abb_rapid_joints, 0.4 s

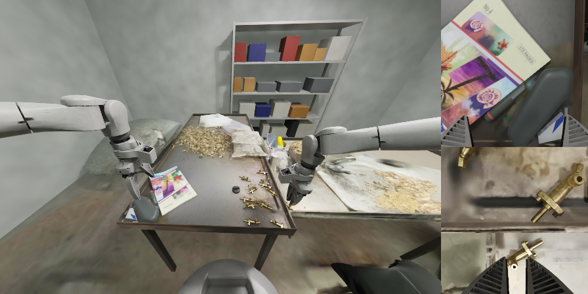R joints 65 -66 -139 -117 25 -42 51, 435 -321 -8, 0 0 -100, 100 -4 0, 21. L joints -84 79 141 -118 -10 32 -78, 434 366 121, 0 0 -100, -100 6 0, 110. Base. Camera 48 25 573, 84 0 -54, -1 -100 -1
T_ROB_R: MoveAbsJ [64.7,-66.3,-139.2,-116.5,25.2,-41.6,51.3], vmax, fine, tool0;
T_ROB_R: g_MoveTo 21.5;
T_ROB_L: MoveAbsJ [-84.4,78.6,141.3,-118.2,-10.2,31.7,-77.6], vmax, fine, tool0;
T_ROB_L: g_MoveTo 109.6;
Set_base [0.0,0.0,0.0];

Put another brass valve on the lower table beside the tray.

T_ROB_R: MoveAbsJ [72.2,-64.9,-139.5,-116.5,20.4,-33.3,61.3], vmax, fine, tool0;
T_ROB_R: g_MoveTo 24.2;
Set_base [0.0,-0.1,0.0];
